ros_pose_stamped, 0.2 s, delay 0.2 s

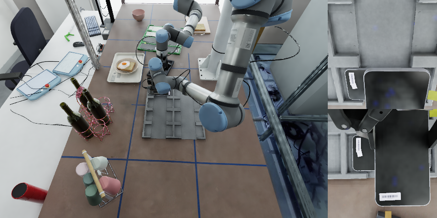R 422 158 100, 0 -1 -100, 100 -1 0, 12. L 443 279 87, -1 -36 -93, 100 -1 0, 76. Camera 369 1127 995, 3 -58 -82, -100 -4 -1
right_pose: {position: {x: 0.4223, y: 0.1580, z: 0.0997}, orientation: {x: 0.710, y: 0.704, z: -0.002, w: 0.003}}
right_gripper: {position: 0.0117}
left_pose: {position: {x: 0.4430, y: 0.2792, z: 0.0867}, orientation: {x: 0.698, y: 0.693, z: -0.130, w: 0.126}}
left_gripper: {position: 0.0761}

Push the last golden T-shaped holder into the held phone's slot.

right_pose: {position: {x: 0.4228, y: 0.1661, z: 0.0997}, orientation: {x: 0.710, y: 0.704, z: -0.003, w: 0.002}}
right_gripper: {position: 0.0111}
left_pose: {position: {x: 0.4431, y: 0.2792, z: 0.0868}, orientation: {x: 0.698, y: 0.693, z: -0.131, w: 0.126}}
left_gripper: {position: 0.0357}
